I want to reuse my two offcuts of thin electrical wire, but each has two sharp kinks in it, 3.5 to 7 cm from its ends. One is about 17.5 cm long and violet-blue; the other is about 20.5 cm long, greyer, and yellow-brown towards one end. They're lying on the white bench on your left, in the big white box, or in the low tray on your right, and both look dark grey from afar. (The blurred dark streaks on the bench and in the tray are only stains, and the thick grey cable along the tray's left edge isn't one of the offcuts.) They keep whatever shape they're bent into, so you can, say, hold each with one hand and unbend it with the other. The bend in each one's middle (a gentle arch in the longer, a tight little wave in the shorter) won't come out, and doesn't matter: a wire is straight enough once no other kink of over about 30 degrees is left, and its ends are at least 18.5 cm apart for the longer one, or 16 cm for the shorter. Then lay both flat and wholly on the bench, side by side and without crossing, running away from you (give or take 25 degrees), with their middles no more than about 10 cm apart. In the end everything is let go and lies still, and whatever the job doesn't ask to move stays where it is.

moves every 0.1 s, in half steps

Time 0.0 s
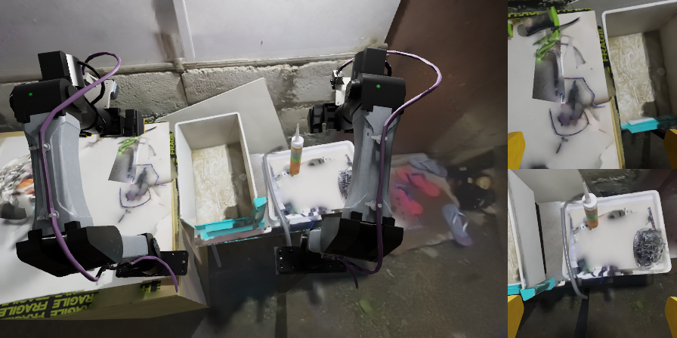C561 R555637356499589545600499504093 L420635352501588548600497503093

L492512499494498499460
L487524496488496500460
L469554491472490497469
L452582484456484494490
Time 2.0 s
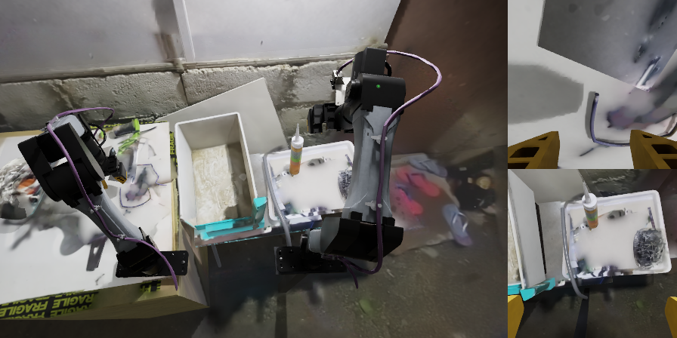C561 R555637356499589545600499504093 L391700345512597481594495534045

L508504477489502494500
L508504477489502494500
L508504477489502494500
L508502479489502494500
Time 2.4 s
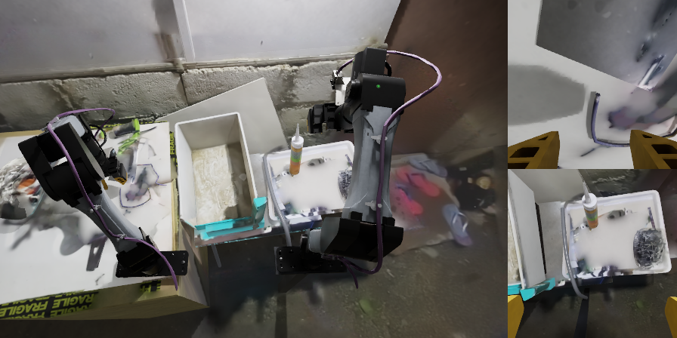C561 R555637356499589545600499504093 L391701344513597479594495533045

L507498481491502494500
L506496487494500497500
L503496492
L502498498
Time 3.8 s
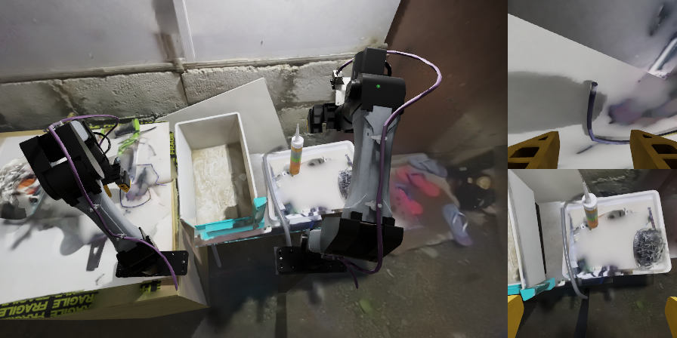C561 R555637356499589545600499504093 L394705339516595473594493533045

L491530515507504505500
L491524517507502505500
L491520515507502505500
L491514515506502503500
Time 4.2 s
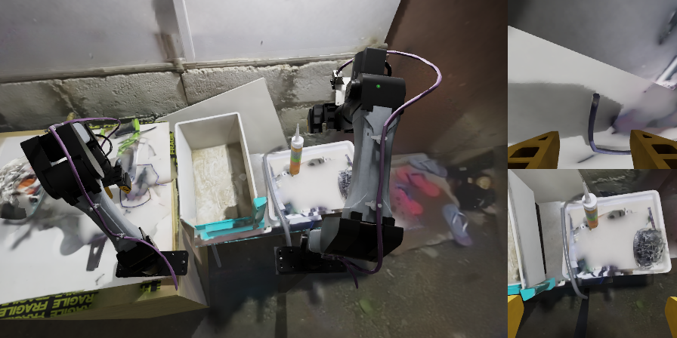C561 R555637356499589545600499504093 L394707339516595474594493532045

L491512515506502503500
L493510515506502503500
L491510515506502503500
L494508513506502503500
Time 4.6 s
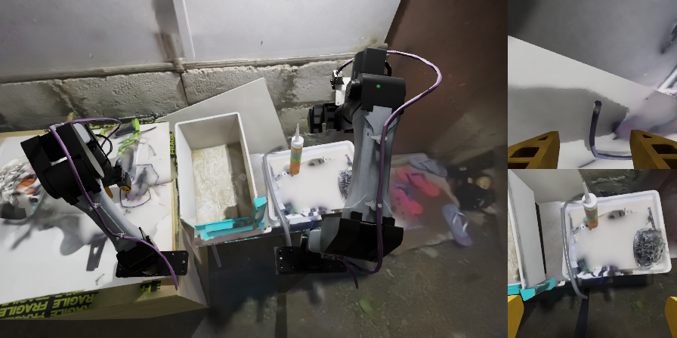C561 R555637356499589545600499504093 L394708339515595474594494532045

L496506510
L497502506
hold
hold
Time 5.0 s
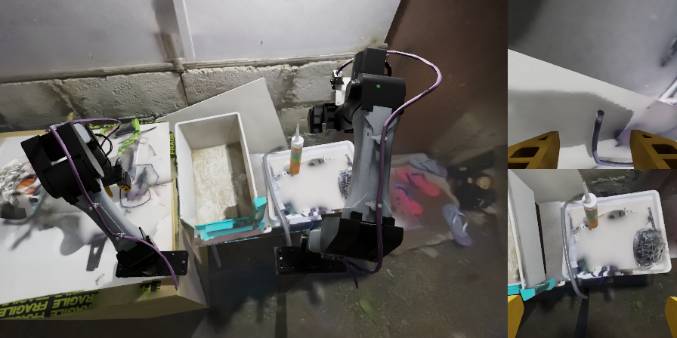C561 R555637356499589545600499504093 L393709340514596476595494531045

hold
hold
L502500498498500500460
L502500498498500500460
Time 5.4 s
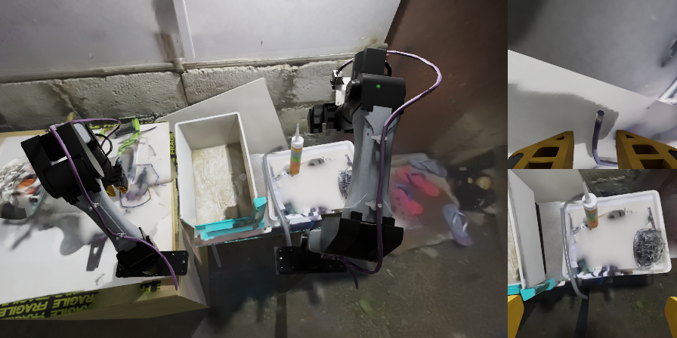C561 R555637356499589545600499504093 L393709340514596476595494531025

L500500498500500500476
hold
hold
hold
R487504502498496502460 L500494500
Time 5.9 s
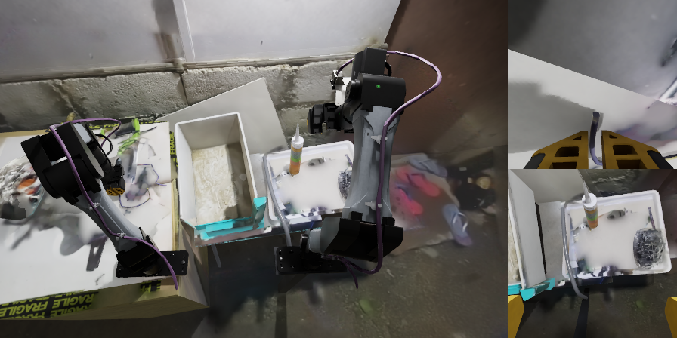C561 R555637356499589545600499504084 L393709340514596476595494531005

R475510506495494505460 L500488500
R441522510490486510470 L502458500
R410534515485478516490 L504430501
R373550517480472521495 L534394516
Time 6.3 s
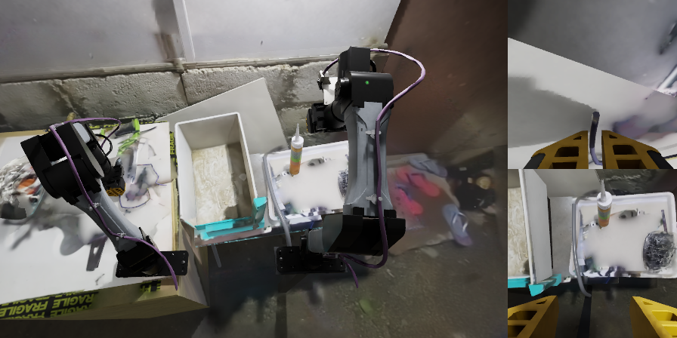C561 R546640358492591541599502515044 L394707339515595474595493531005

R349560517476470524500 L561364535504498501496
R335564518478470525500 L605366553506498499496
R330562521482472523500 L637384554507494495496
R330560521486476522500 L658412550506488489496
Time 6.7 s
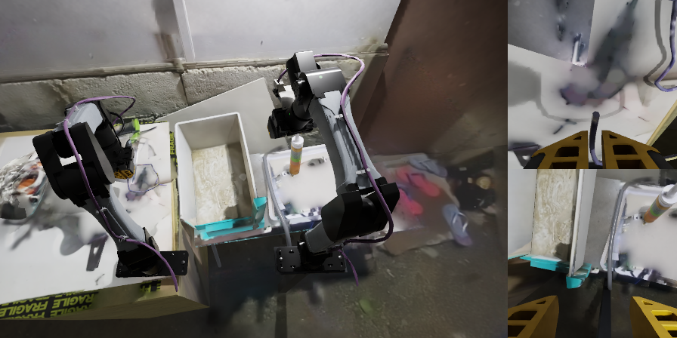C561 R521650360478594525593513534044 L408692349512596476597495525005

R328556521488480520500 L662424550508484487496
R328556521493484519500 L661428554514482488496
R326556519497486520500 L660428558520480487496
R345546518501490518500 L645430553520478487496
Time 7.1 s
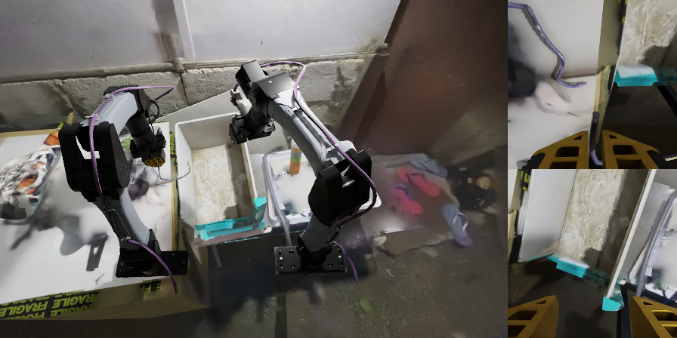C561 R497659361471594517587519545044 L429687356514597478597491523005

R361540517503494519500 L628434548523478486496
R398526515503500517500 L593440538518480487496
R425516513504502515500 L568448530517482487496
R455504513502504511500 L542454526516484489496
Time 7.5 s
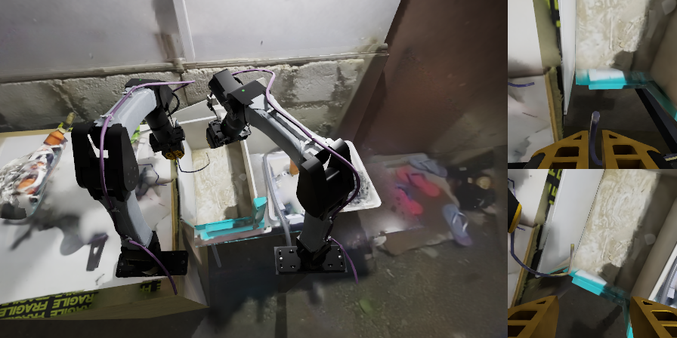C561 R480665362464592517584523550044 L445683360518597483595487527005

R472502509501504508500 L527460521514486490496
R481504507499502506500 L519464520514490492496
R485502504 L519464520515492493496
R485502504 L519464520515494493496
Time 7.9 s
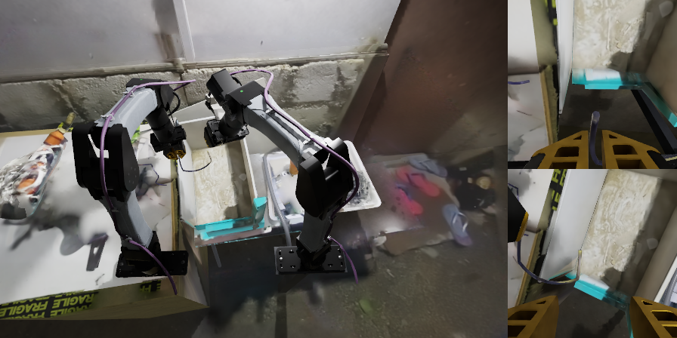C561 R479665363463591518584524549044 L446682360519597483594487530005

R486502502 L519464520515494493496
R488502500 L515466519515496493496
R490500500 L510474514511498494496
R494496501 L505488507507498497496
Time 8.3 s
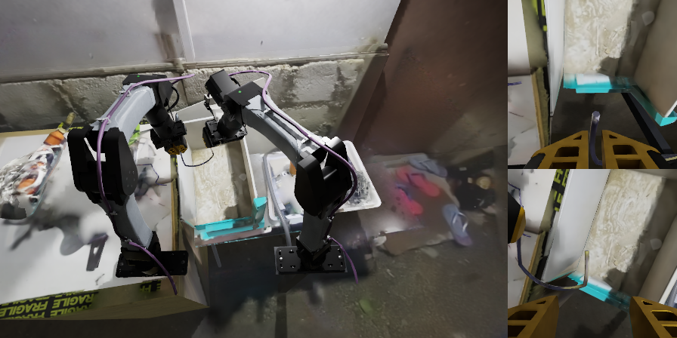C561 R477666363462591517584525549044 L448678363522597490593482531005

R496496501
L500504500
L500504500
L498504498
L498504498
L498504498
L498504498
